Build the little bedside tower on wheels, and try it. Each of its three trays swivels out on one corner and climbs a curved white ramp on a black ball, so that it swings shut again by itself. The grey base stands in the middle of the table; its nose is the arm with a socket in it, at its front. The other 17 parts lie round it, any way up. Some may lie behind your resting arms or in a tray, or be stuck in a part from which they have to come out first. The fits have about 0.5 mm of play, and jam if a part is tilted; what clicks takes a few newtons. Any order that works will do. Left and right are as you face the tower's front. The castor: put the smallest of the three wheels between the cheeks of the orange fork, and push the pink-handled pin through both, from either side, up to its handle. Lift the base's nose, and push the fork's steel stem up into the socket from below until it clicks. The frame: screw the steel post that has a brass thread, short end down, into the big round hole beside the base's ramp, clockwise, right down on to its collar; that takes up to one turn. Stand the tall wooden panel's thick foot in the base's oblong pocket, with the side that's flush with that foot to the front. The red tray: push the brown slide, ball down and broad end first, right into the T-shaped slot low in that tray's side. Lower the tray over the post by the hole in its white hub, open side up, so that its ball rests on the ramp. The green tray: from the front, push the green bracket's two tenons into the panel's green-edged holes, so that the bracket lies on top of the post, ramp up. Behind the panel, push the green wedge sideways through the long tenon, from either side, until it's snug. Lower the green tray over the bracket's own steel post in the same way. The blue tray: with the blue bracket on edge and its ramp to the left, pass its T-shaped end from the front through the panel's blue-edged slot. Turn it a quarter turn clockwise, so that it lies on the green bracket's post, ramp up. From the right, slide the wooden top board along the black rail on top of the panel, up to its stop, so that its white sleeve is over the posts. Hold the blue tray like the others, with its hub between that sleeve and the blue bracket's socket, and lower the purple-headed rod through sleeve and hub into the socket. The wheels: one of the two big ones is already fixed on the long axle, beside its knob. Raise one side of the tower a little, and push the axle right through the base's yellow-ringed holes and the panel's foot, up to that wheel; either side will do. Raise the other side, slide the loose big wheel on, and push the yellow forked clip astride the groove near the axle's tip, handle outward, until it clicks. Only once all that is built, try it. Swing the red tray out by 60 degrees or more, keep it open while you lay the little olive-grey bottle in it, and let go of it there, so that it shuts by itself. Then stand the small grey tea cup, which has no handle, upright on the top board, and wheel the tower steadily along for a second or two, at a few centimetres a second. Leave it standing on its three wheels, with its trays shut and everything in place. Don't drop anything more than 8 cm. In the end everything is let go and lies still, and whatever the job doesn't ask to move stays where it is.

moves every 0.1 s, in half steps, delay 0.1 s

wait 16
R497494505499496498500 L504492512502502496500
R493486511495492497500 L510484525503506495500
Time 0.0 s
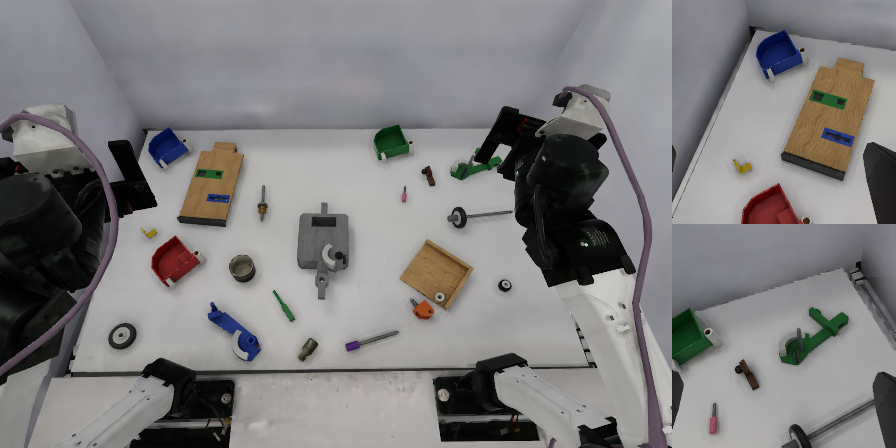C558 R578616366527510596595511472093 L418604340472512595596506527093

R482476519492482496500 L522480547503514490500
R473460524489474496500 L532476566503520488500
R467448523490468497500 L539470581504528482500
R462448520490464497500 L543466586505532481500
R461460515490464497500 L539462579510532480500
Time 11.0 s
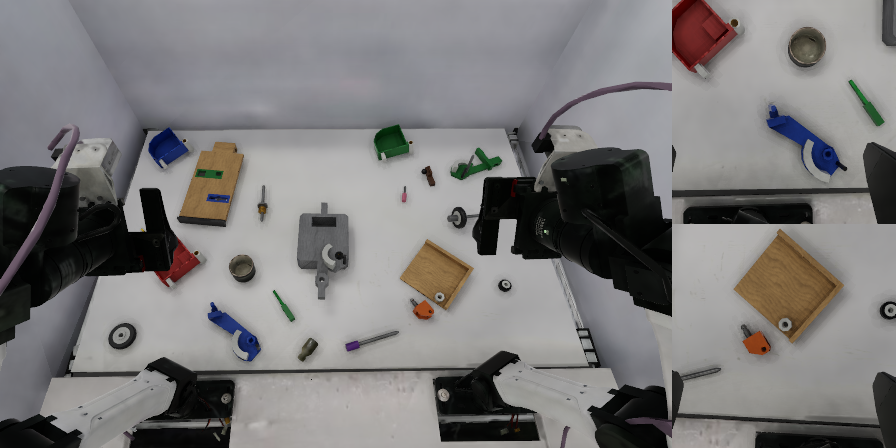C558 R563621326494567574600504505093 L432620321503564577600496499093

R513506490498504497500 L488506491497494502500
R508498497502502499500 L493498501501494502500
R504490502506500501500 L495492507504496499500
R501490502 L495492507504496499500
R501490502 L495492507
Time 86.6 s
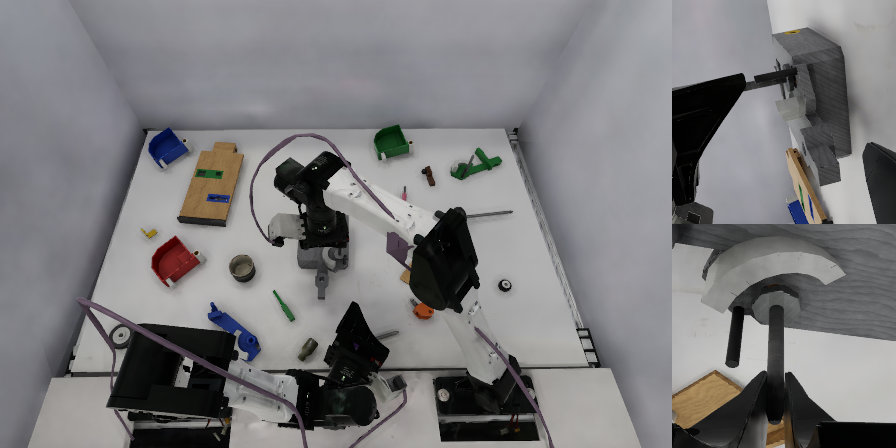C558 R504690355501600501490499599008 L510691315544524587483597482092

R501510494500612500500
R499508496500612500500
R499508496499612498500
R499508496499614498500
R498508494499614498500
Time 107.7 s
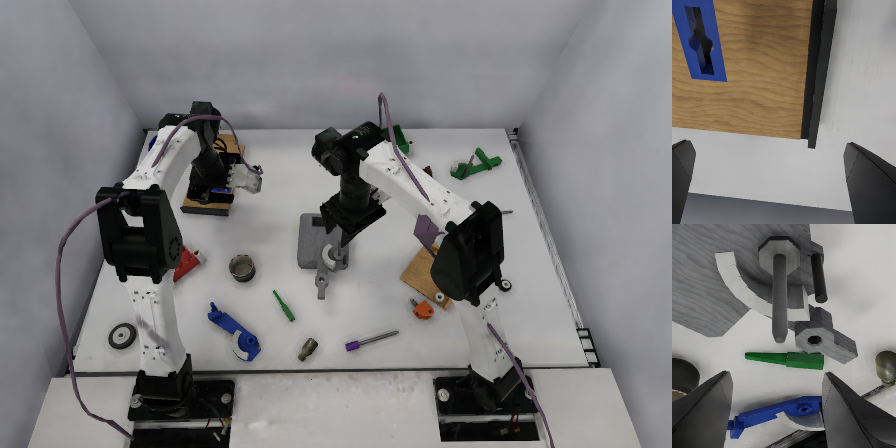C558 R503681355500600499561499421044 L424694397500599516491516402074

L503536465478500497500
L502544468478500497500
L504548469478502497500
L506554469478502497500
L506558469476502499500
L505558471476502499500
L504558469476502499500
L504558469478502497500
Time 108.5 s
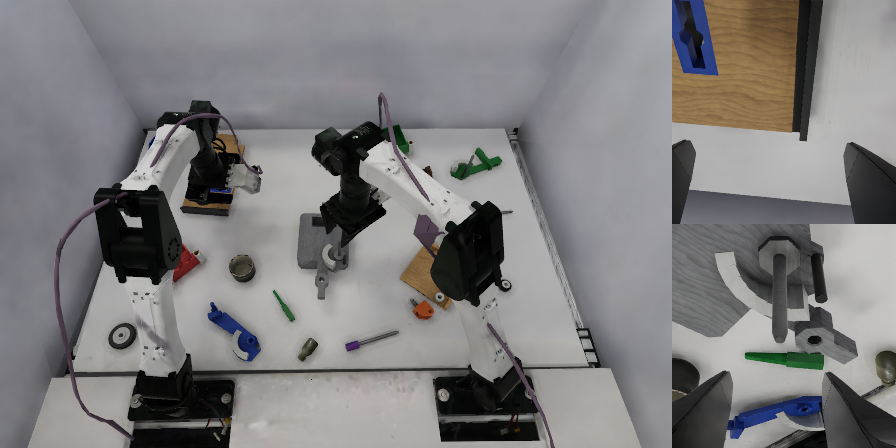C558 R503681355500600499561499421044 L423693395500599515491515402074

L504556469478502497500
L504554469478502497500
L505554471478502497500
L506556469478502497500
L506554469478502497500
L505556471478502497500
L504554469478502497500
L505556471478502497500
L506556469478502497500
L506554469478502497500
L500500500500500500500
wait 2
L503504498
L502502496
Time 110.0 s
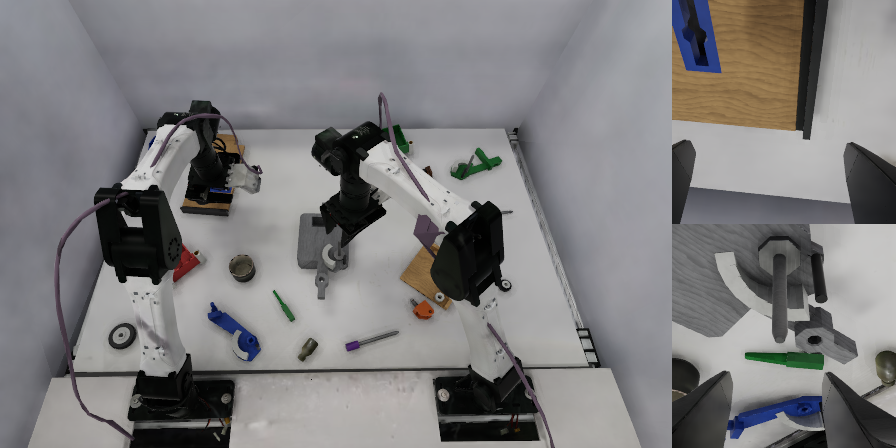C558 R503681355500600499561499421044 L423693396499599515491515402074

L502500499500500500500
L499500498
L500504497
L501504494
L502506493
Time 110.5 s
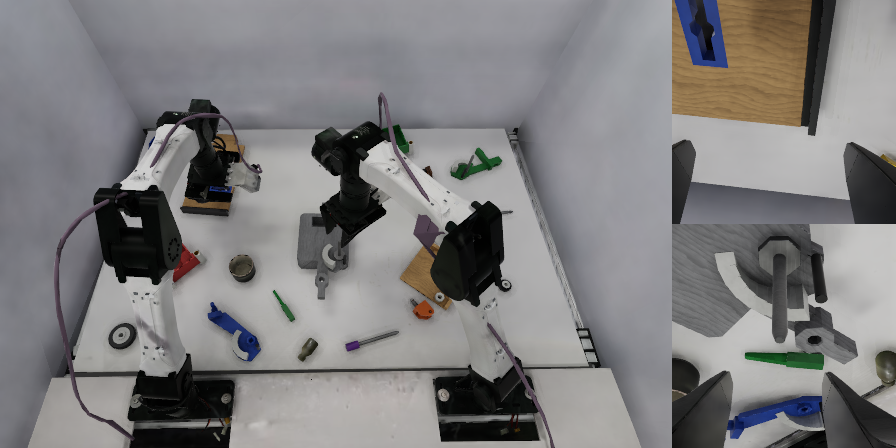C558 R503681355500600499561499421044 L423692397499599517491517402074

L502506493
L502506493
L502506493
L504506492
L504506492
L504506492
L502506493
L502506493
L502506493
L502506493
L502506493
L507512477485502497500
L509516463476502496500
L511518459473502495500
L510534464475502494500
L509550470478502495500
L509558475481502495500
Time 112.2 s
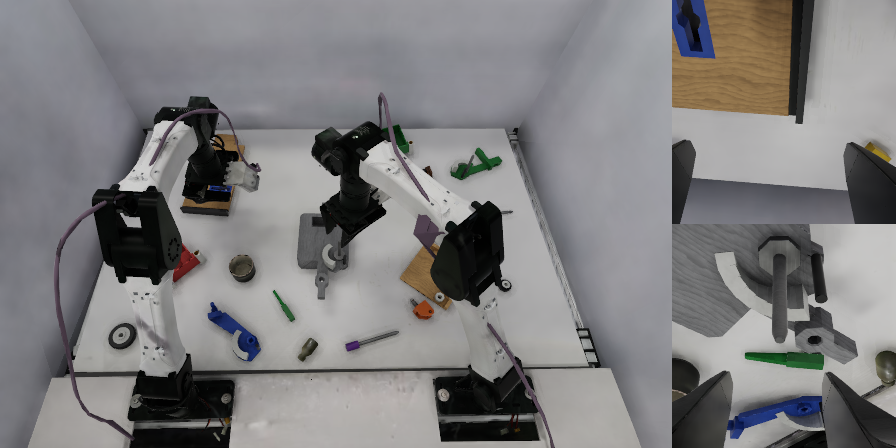C558 R503681355500600499561499421044 L423690394499599513491513401074

L510562480481502495500
L510568480481502495500
L509570483483502495500
L509574483483502495500
L509570485483502495500
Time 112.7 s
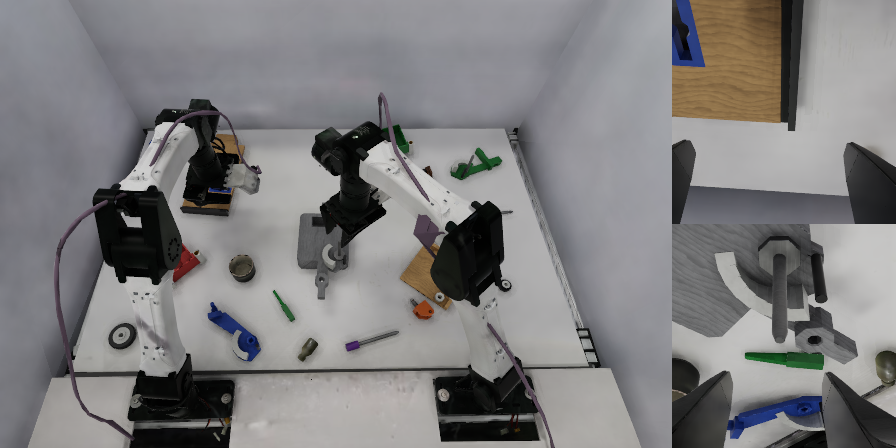C558 R503681355500600499561499421044 L423692393499599511491511401074

L509558488486502496500
L510554490486502496500
L509554488486502496500
L507554487485502497500
L507554487485502497500
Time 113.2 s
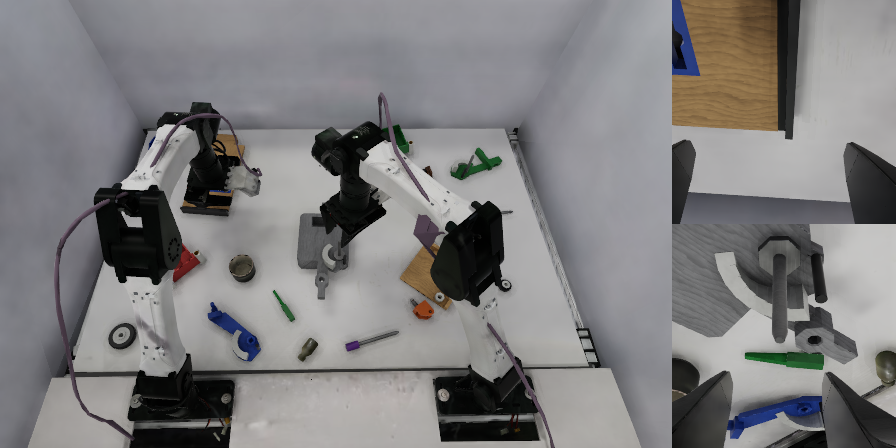C558 R503681355500600499561499421044 L423693393499599511491511401074

L509554485485502497500
L507554487485502497500
L506554485485502497500
L506552485485502497500
L506554485485502497500
L507554487485502497500
L506554485485502497500
L507554487485502497500
L500500500500500500500
hold
hold
hold
hold
L500500500
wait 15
L502512496497500500500
L503520495494500499500
L504526492493500498500
L503532490490500497500
L504538489490502497500
L506544488488502497500
L507550487485502497500
L508554484485502497500
L508554484485502497500
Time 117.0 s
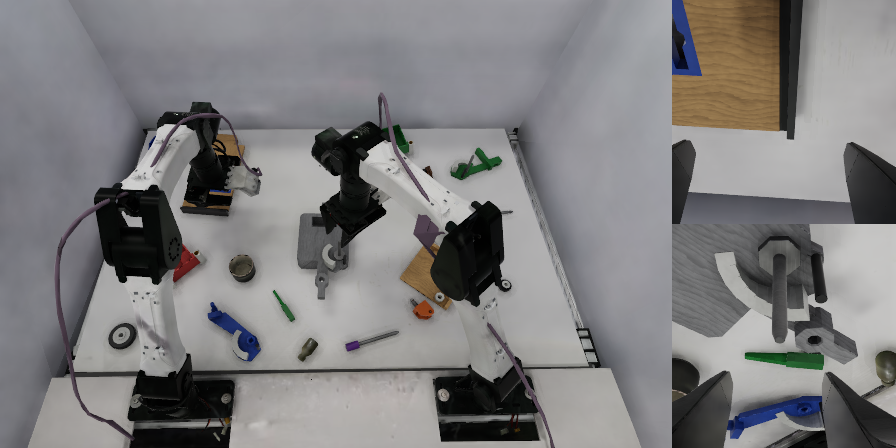C558 R503681355500600499561499421044 L423693394499599511491511401074

L506546485486502496500
L506542485488502497500
L506542485488502497500
L507542487488502497500
L504542486488502497500
L504542486488502497500
L506540485489502496500
L507538487489502496500
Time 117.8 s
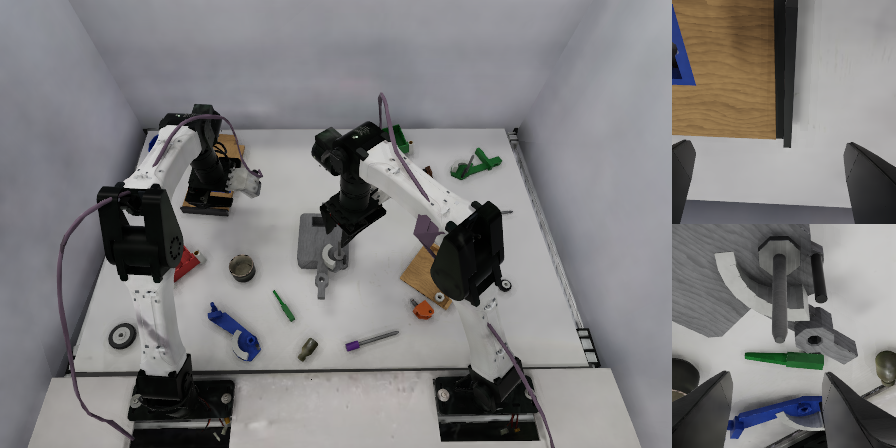C558 R503681355500600499561499421044 L423695393499600510491509401074

L507538487489502496500
L507538487489502496500
L507538487489502496500
L506538485489502496500
L506536488490502497500
L504528492492500499500
L503516498
L502512499
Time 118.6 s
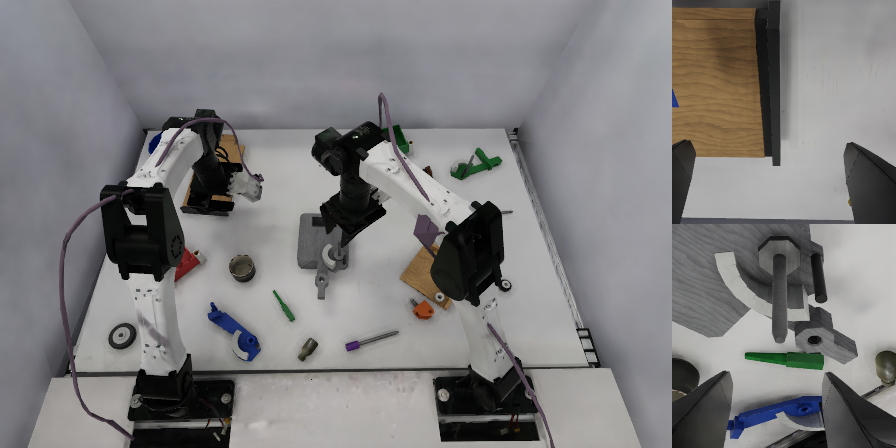C558 R503681355500600499561499421044 L424698392501600506490506401074

L502510499
L502508499
L502508499
L500506500
L500506500
L502506499
L502506499
L502504499
L500504500
L502504499
L502504499
L502504499
L502504499
L501498507
L502490516
L504472538
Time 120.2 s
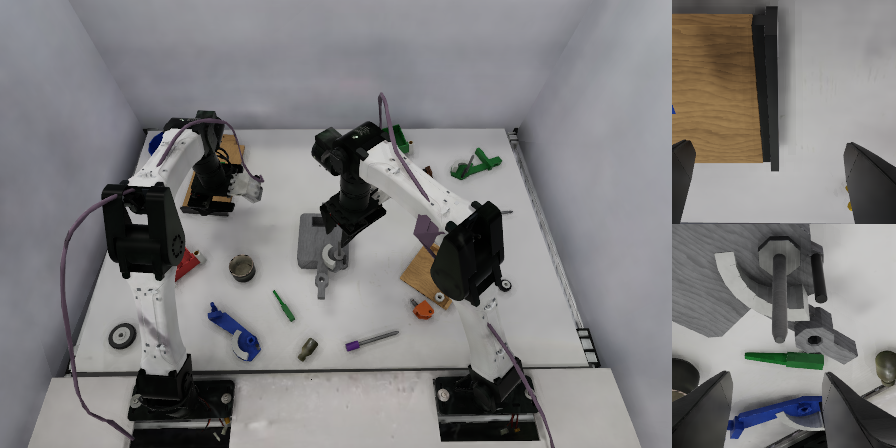C558 R503681355500600499561499421044 L424699392501600505490505401074

L507456551
L506470536
L505494509
L502516483492498499500
L503520488494498499500
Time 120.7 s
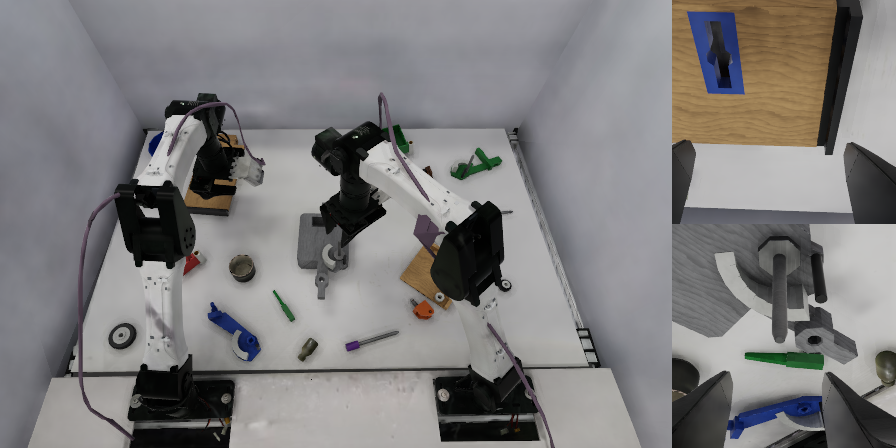C558 R503681355500600499561499421044 L424695401501600508490508401074

L502524493
L503520500
L503516508
L503510510
L503502510
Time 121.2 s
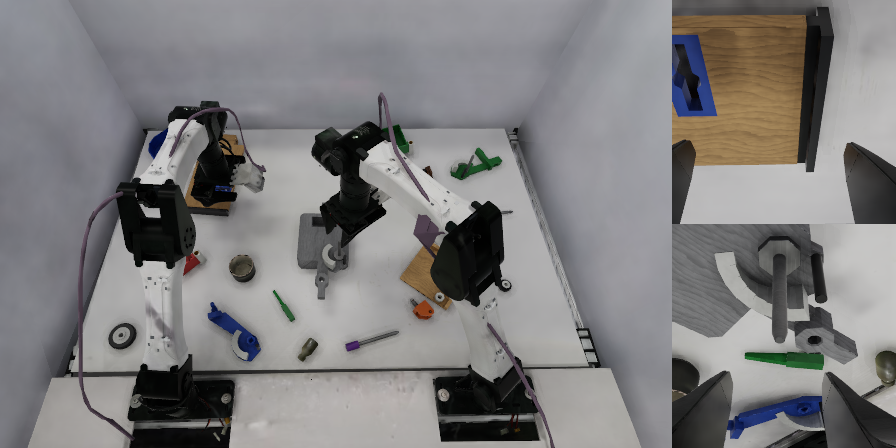C558 R503681355500600499561499421044 L424699398501600503490503401074

L503500510
L503500508
L503500508
L503500508
L503500508
L503500508
L503500508
L503500508
L502500506
L502500503
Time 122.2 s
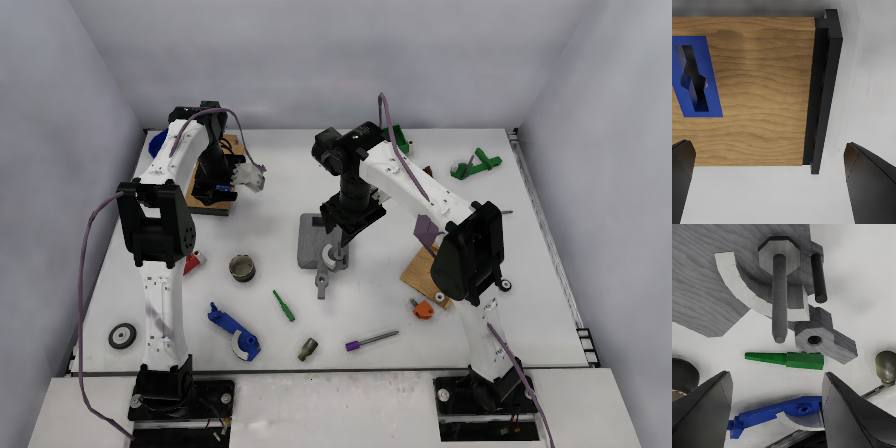C558 R503681355500600499561499421044 L424699399501600504490504401074

hold
hold
hold
hold
hold
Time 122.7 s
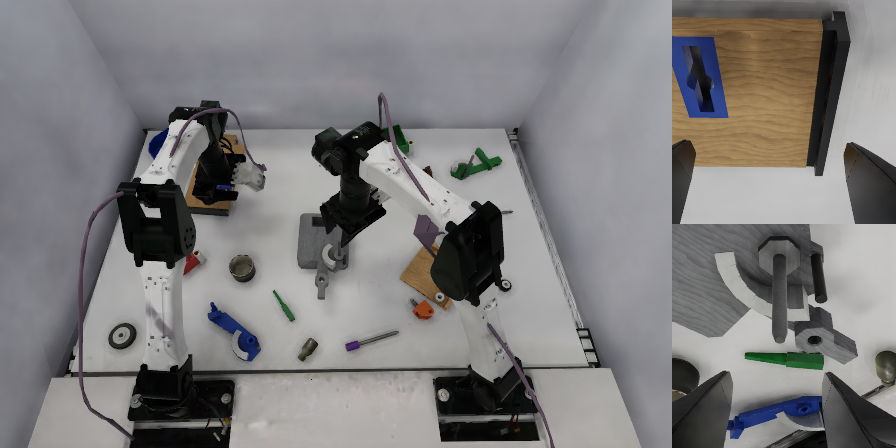C558 R503681355500600499561499421044 L425700400501600505491505401074

L502514499
L503530500499500498500
L502540503
L502540509
L500540510
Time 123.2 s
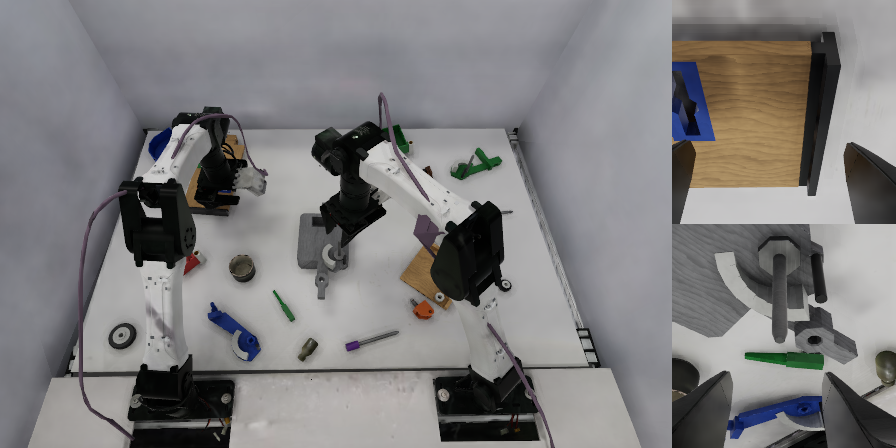C558 R503681355500600499561499421044 L425703399501600503491503400074

L501542507
L501536507
L499532508
L501522507
L499516506
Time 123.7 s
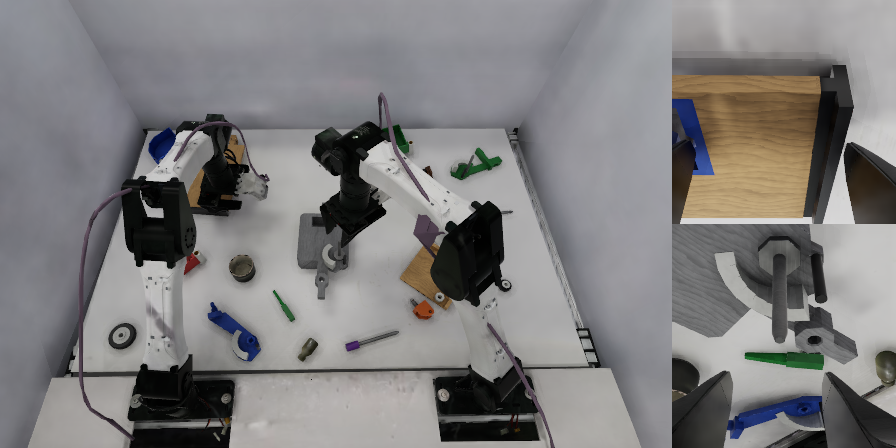C558 R503681355500600499561499421044 L425709399502600504491505401074

L500512503
L498510501
L498510501498500501460
L498510501498500501460
L498508501498500501460
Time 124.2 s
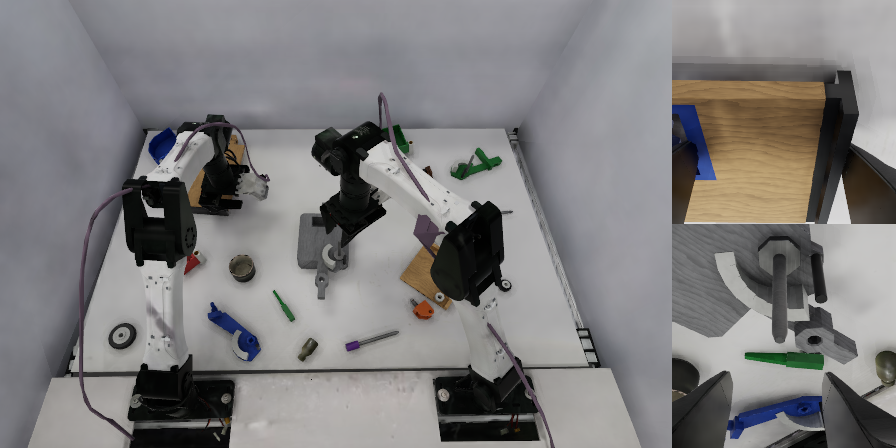C558 R503681355500600499561499421044 L425710400502600505491505401071

L498508501498500501460
L498508501498500501460
L499472506503500500490
L499434508507500499490
L499418508507500499490
L497406510508500501490
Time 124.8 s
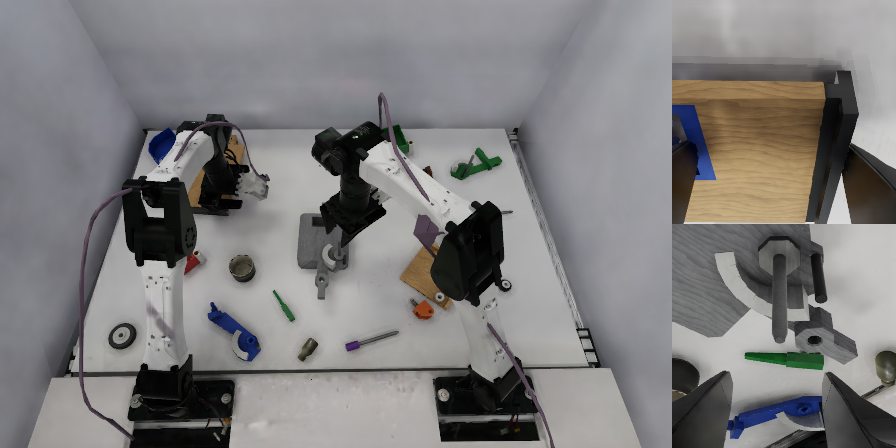C558 R503681355500600499561499421044 L426708400502600504491504400071

L496418508507500502490
L496434501502500503490
L494452499
L496466501
L494484502
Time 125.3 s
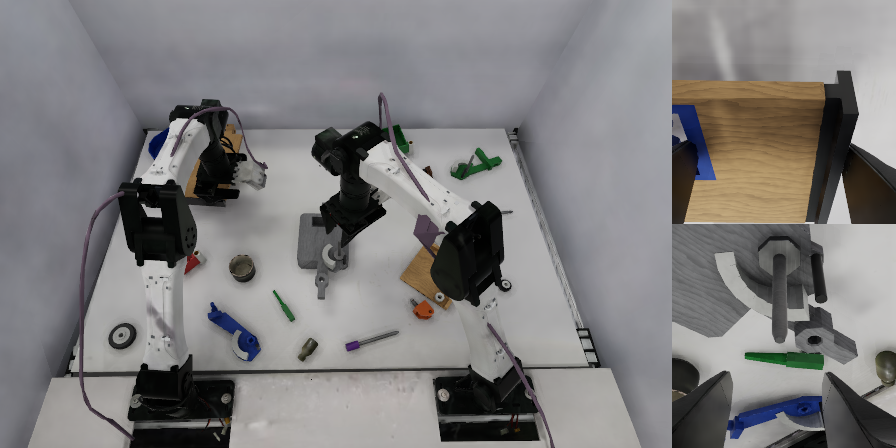C558 R503681355500600499561499421044 L426699400503600505491505401071

L494492505
L493496508502500503490
L493494508
L495492509
L493486511505500503490
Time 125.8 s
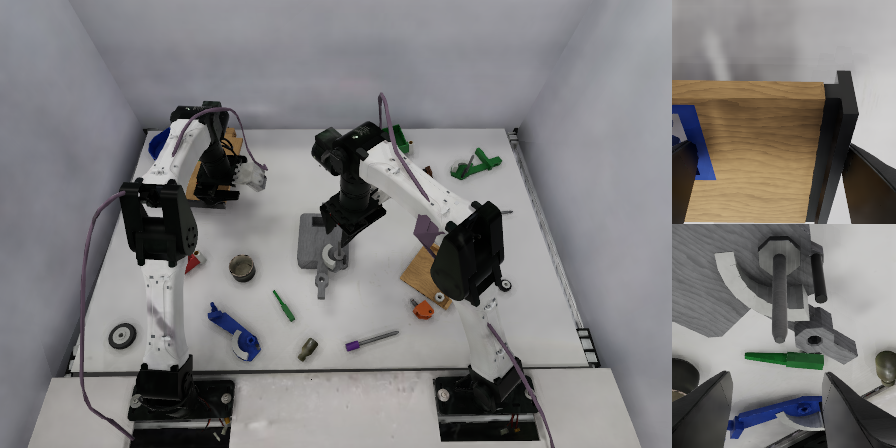C558 R503681355500600499561499421044 L426700399503600502491502400071

L494480512508500504490
L494478512508500504490
L494478512508500504490
L494478512508500504490
L493478511508500504490
L494478512508500504490
L494478512508500504490
L494478512508500504490
L493478511508500504490
L493478511508500504490
R498488501510496510539 L511462511514490499490
R497476502520492520539 L527444512522478495490
R495466507528486529537 L543428509527468492490
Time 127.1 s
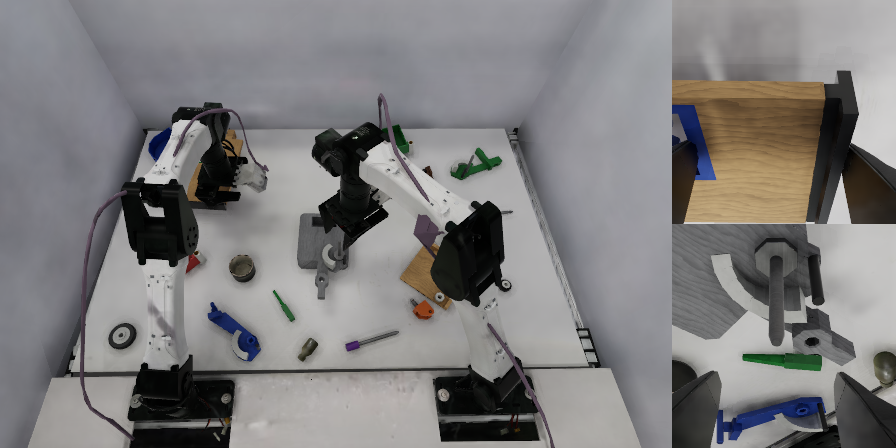C558 R504682354501600498562498421069 L426701399503600501493502400071

R486444518537482540512 L553412509531464488490
R480440536539478546507 L556396509536460484490
R480454546534476547500 L554392511538458480490
R483474562529470546500 L553398506535458477490
R482488570523466545500 L554404503534458476490
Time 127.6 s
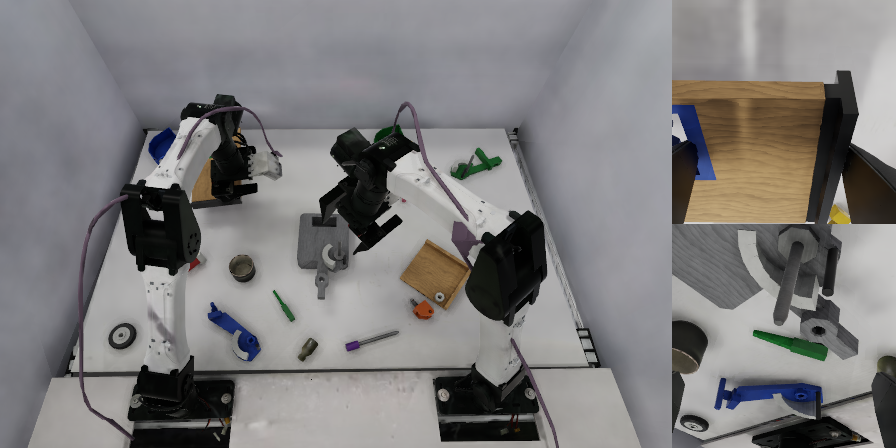C558 R505678355482598511567520429092 L437692397507599513513512402071

R485494581523460545500 L555410502533458474490
R489500586525456544500 L560410501532460472490
R496514585526454543500 L560406501532460470490
R502524583527452540500 L560404501532462467490
R509522582529454540500 L560402499531462465490
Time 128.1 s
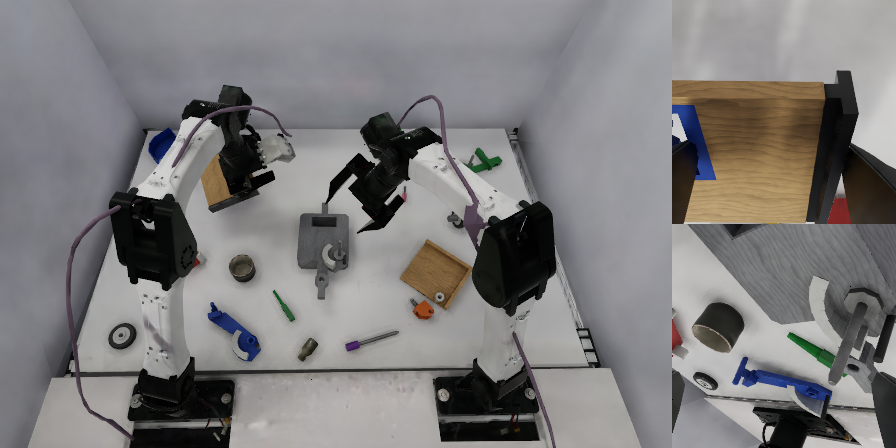C558 R507679369458590514571542444092 L448682394515596525537518409071

R512514580534454540500 L559402497530462464490
R518510578539456540500 L562402497530464464490
R522506577542458541500 L562404494529466462490
R512496557536466533500 L561404493527466461490
R497492535527476525500 L559402491526468459490
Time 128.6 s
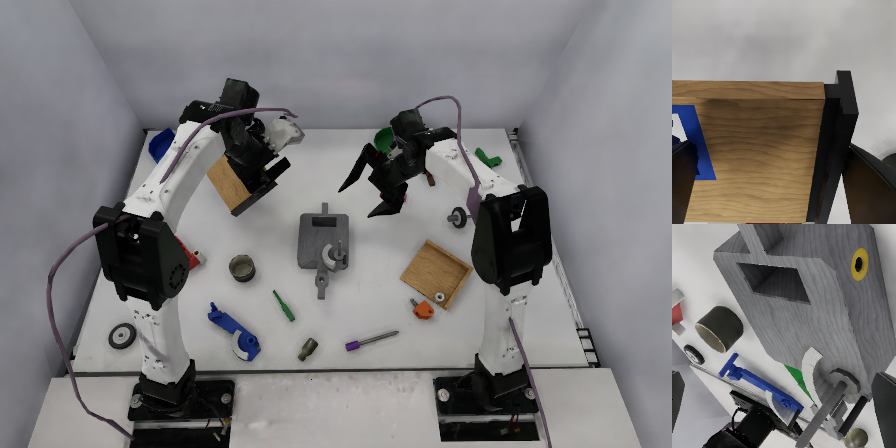C558 R513684382441579515571560463092 L457673389523591535557517419071

R485488517520482515500 L560400489525468457490
R479484509516486513500 L558400487524470456490
R482486506511490511500 L557402488524470453490
R482488506510492510500 L555404489523468451490
R483488508509492508500 L550410499523466451490
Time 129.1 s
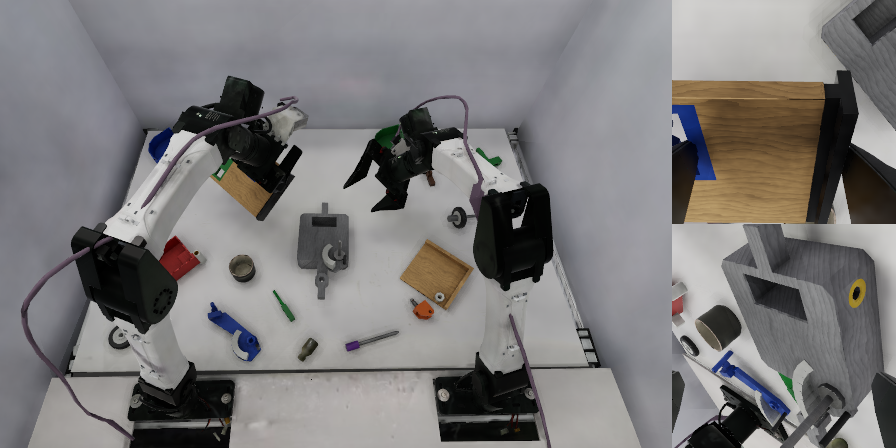C558 R515685386435574517569567473092 L469662382535582545575505434071

R485490507509492508500 L547414508524464453490
R485490507507492509500 L540422519527466456490
R484490505507492509500 L533428525527466461490
R484488505507494509500 L526430530528466465490
R485490507507494509500 L523428535530464466490
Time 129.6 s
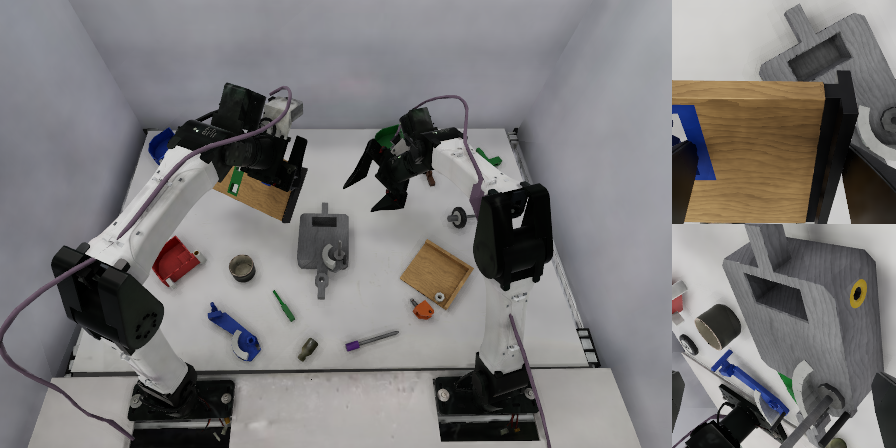C558 R515684386435574517569567474092 L477656379541574554586488450071

R485490507507494509500 L518426539531460465490
R485490507507494509500 L515426542531458465490
R485490507507494509500 L511424543533458464490
R485490507507494509500 L509420544533458461490
R487492506506494508500 L509418541535460460490
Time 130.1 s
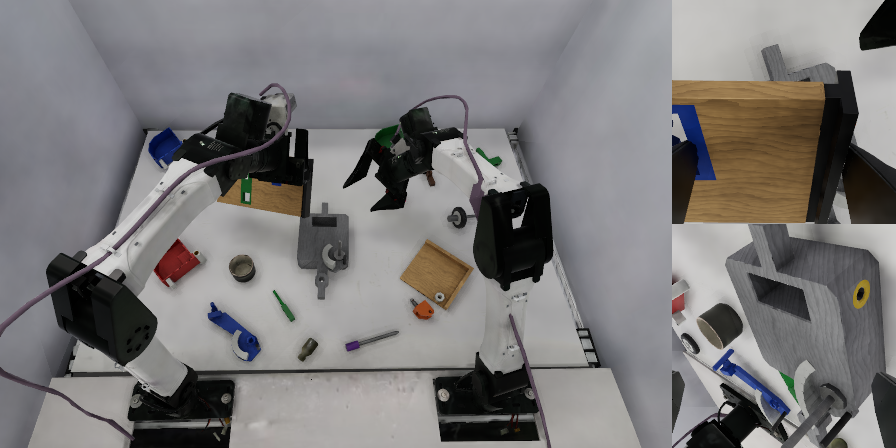C558 R515684386434573517568568474092 L481655380539566564592476468071

R490496503504496505500 L508414539533460458490
R494500502 L510410538535462457490
R494500502 L509408537537462456490
R496502501 L504406535535462454490
R496502501 L503404533534464453490
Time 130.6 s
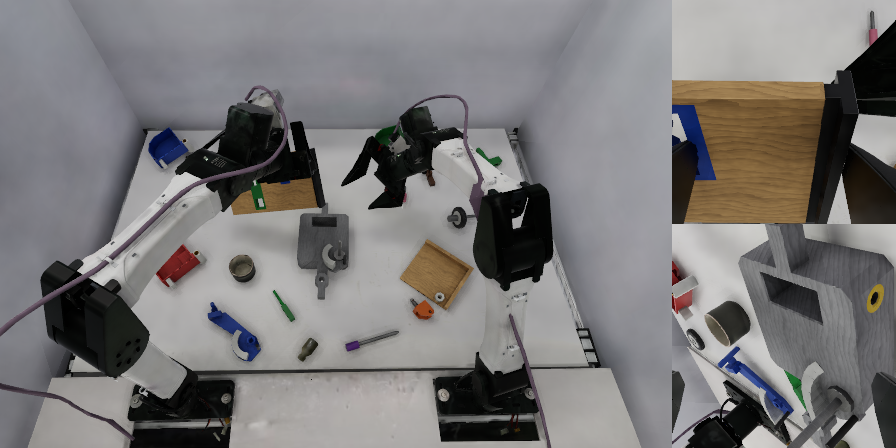C558 R514683386432571518567570477092 L483652382536556575591461486071

R496502501 L502400532536464452490
R496502501 L502400529536466452490
R496500501 L501400524534466450490
R496502501 L497396522536468449490
R496502501 L495396519535468447490
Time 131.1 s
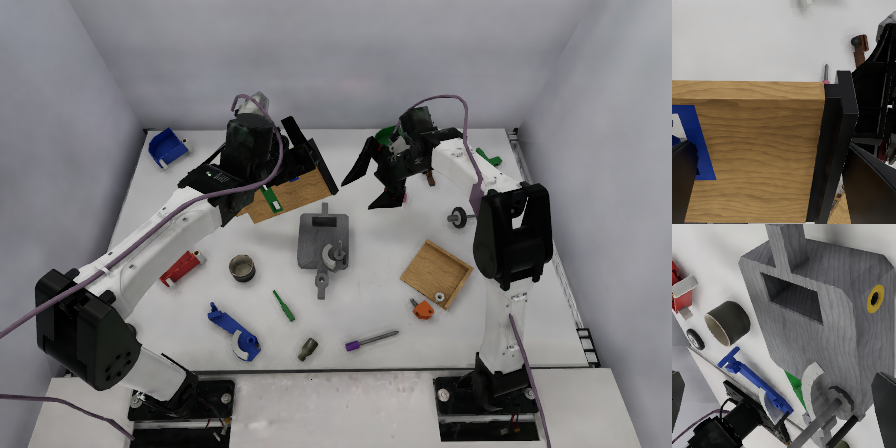C558 R514683386432571518567570477092 L485649384532545583582443499071

L494396518536470446490
L494396515536470446490
L496398511535470444490
L496400508535470444490
L495400507535470444490
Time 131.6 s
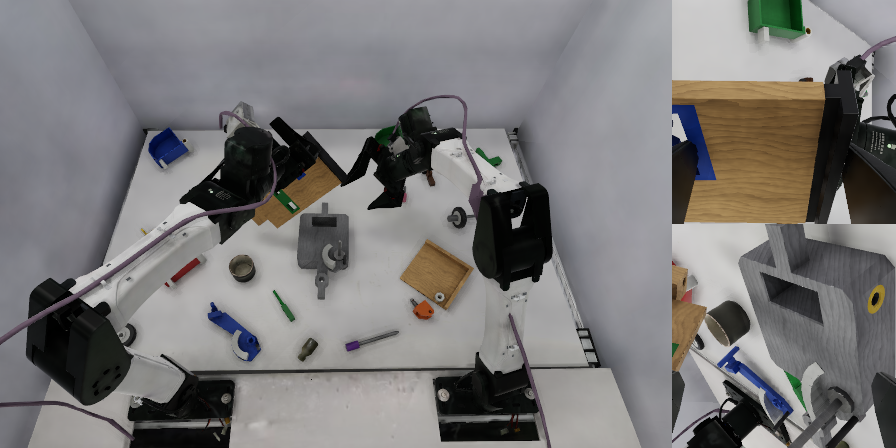C558 R513683386432571517567570477092 L485646384529536589568427507071

L494402505534470443490
R500496503 L492404503535468442490
R500496503 L493408501534468440490
R500496503 L493410498534466440490
R500496503 L491412495533466438490
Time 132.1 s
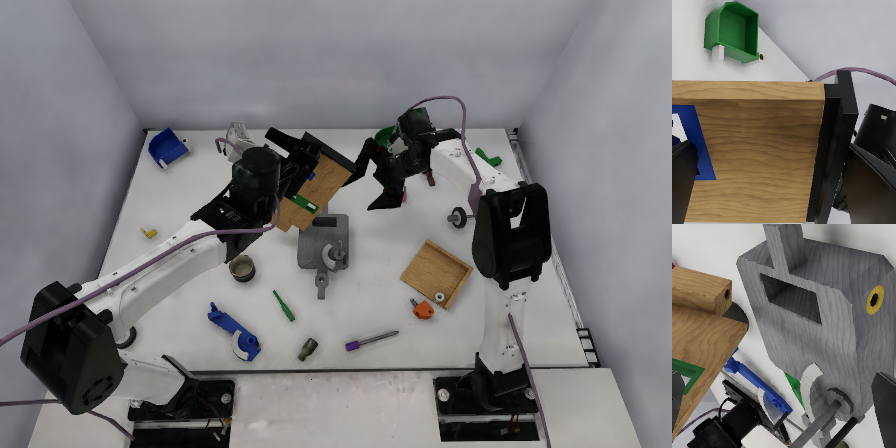C558 R513684386432571517567570477092 L488645382522525594547413512071

R500496503 L488412491533466438490
R500496503 L486416486534468433490
R500496503 L495420478533474428490
R500496503 L505428473531482427490
R500496503 L509434473530488428490
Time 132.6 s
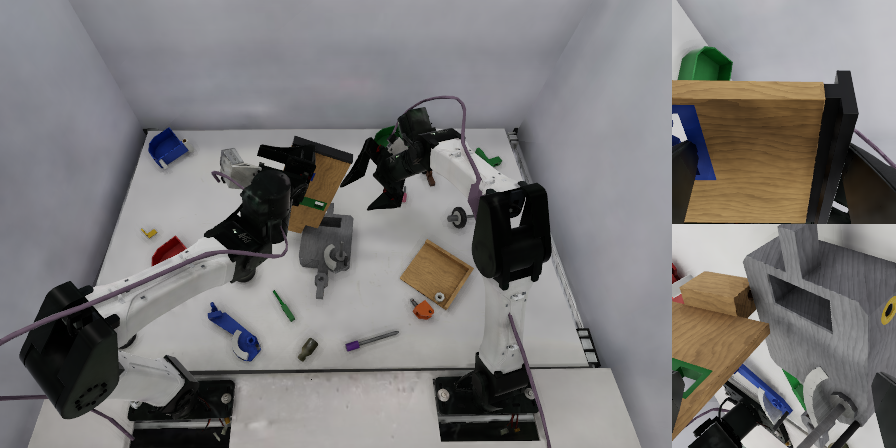C558 R513684386432571517567570477092 L485645380504515599531406513071

R501496502 L510434477528494435490
L511436481525500445490
L512440486524502453490
L511444489522504457490
L513448490522504460490
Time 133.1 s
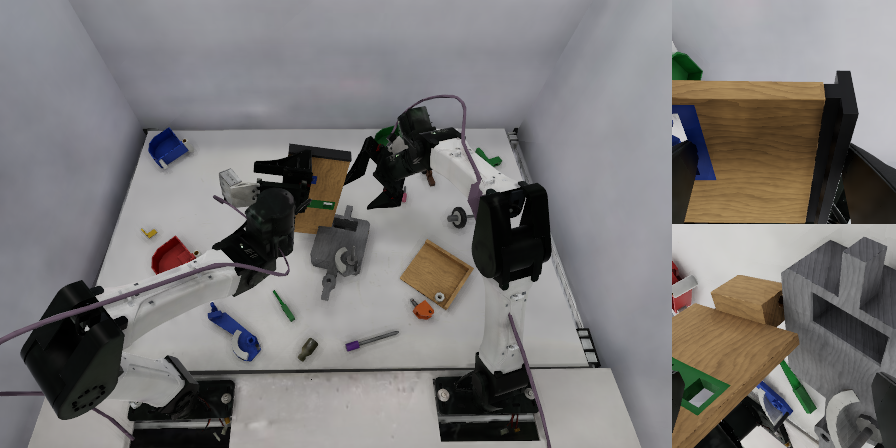C558 R513683387431571517567571477092 L485646378499510600516402510071

L515452490520506461490
L517450489520506464490
L518450491520506467490
L519448492518508468490
L519448492516508469490
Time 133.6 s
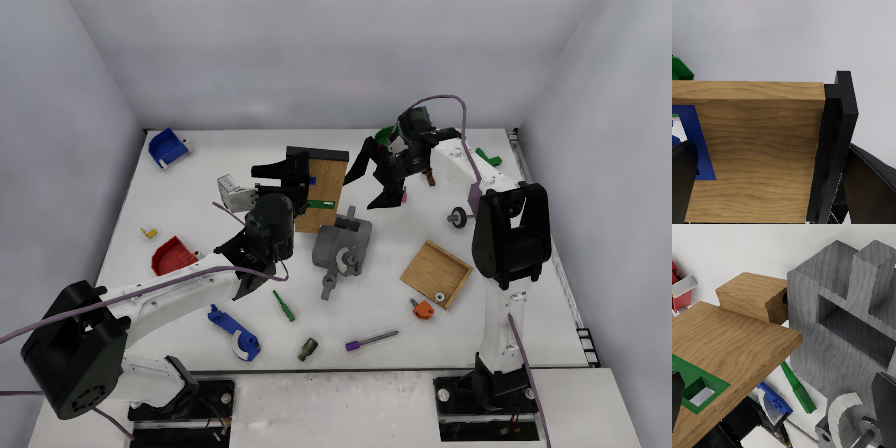C558 R513683386431571517567571477092 L484647377498508600512401508071

L519448492516508469490
L519448492516508469490
L519450492516508469490
L519450492518508471490
L519448492518508471490
L519448492518508471490
L521450494518508471490
L519450492518508471490
L519450492518508471490
L500500500500500500490
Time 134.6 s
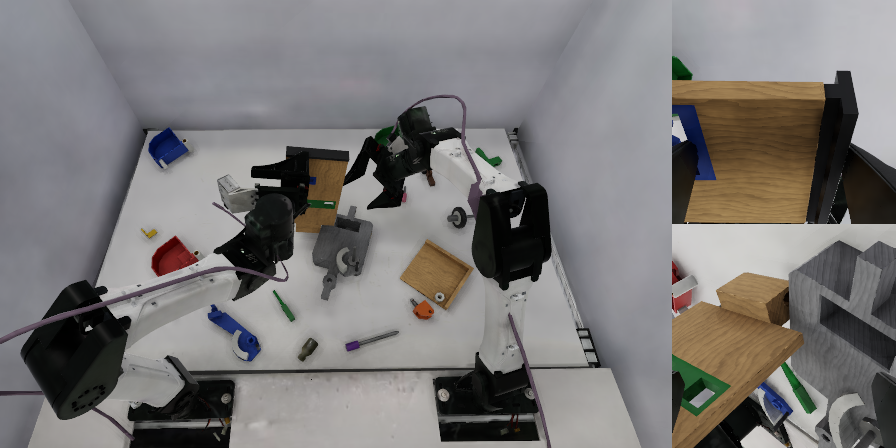C558 R513683387431571517567571477092 L484647377498508600512401508071

hold
hold
L501490502
L501486502505500496490
L500494500503500498490
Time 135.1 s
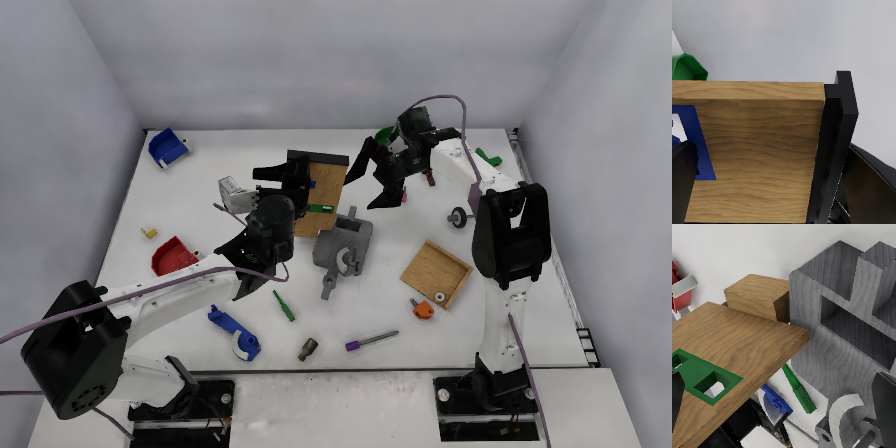C558 R513683387431571517567571477092 L484649377498510599515402511071

L500498500502500499490
hold
L500494500
L500492500
L500490500
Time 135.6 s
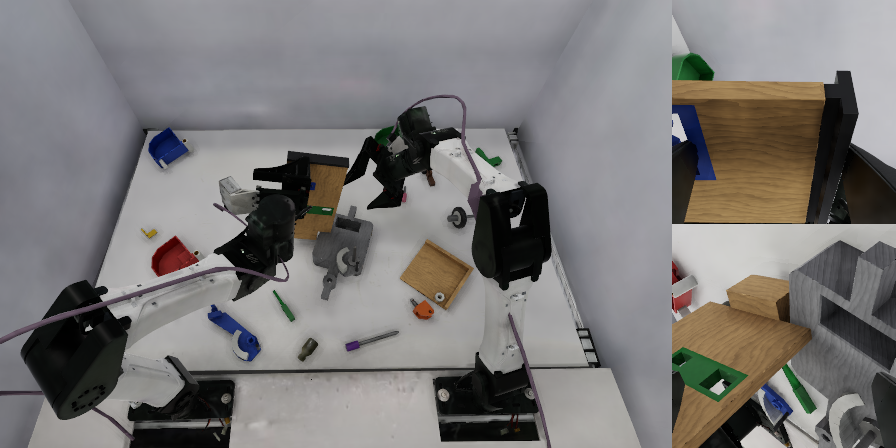C558 R513683386431571517567571477092 L484650377498512599516402512071

L500490500
L500490500
L500490500
L500490500
L500490500
L500490500
L500490500
L501490502
L500490503
L500492503
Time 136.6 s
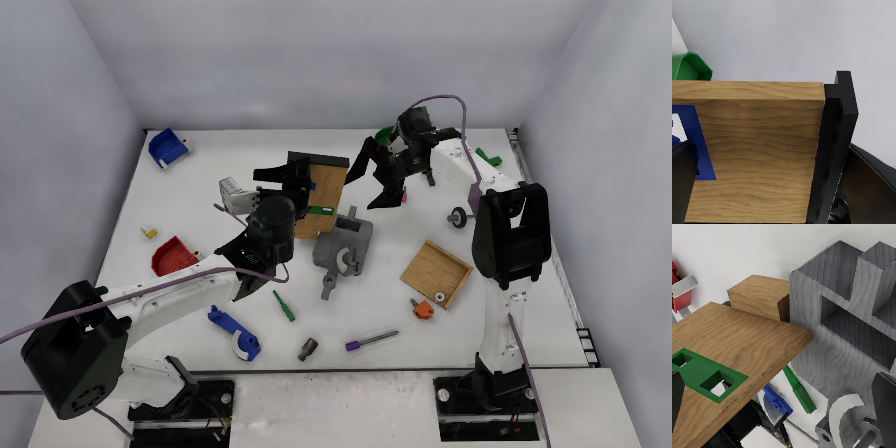C558 R513683386431571517567571477092 L484650377498511599515402511071

L500492503
L498494501
L498494501
L498494501
L498494501
L498494501
L500494503
L498496501
L498496501
